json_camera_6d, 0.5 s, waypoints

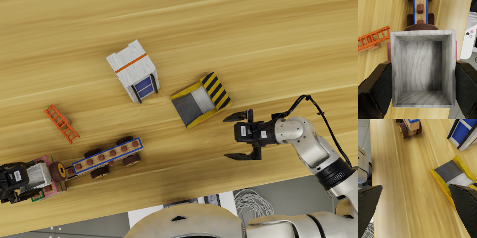R 119 45 728, -72 13 68, 0 -98 19, 79. L -339 139 703, 44 -1 90, 37 91 -17, 52. Camera 894, 0 -20 -98
{"right": {"position": [0.119, 0.045, 0.728], "rotation": [-0.694, -0.135, -0.707, -0.002, -0.982, 0.189], "gripper": 0.079}, "left": {"position": [-0.339, 0.139, 0.703], "rotation": [0.817, -0.406, -0.409, 0.369, 0.914, -0.171], "gripper": 0.052}}

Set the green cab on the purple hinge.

{"right": {"position": [0.119, 0.045, 0.728], "rotation": [-0.694, -0.135, -0.707, -0.001, -0.982, 0.189], "gripper": 0.080}, "left": {"position": [-0.339, 0.142, 0.716], "rotation": [0.818, -0.404, -0.410, 0.367, 0.915, -0.170], "gripper": 0.011}}
